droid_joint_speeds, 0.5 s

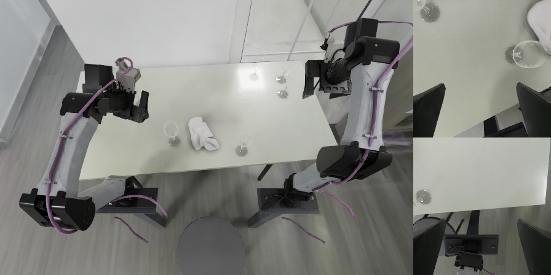R joints -12 86 110 -88 -5 -10, 272 -355 302, 45 0 -89, 0 -100 0, 87. L joints -5 60 68 -57 12 11, 251 258 233, 61 -28 -74, -38 -93 3, 87. Camera -191 14 863, 47 -1 -88, 0 -100 1

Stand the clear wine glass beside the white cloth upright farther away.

[0.00, 0.00, 0.00, 0.00, 0.00, 0.00, 0.00, -0.31, -0.23, -0.51, 0.50, 0.09, 0.02, 0.00]
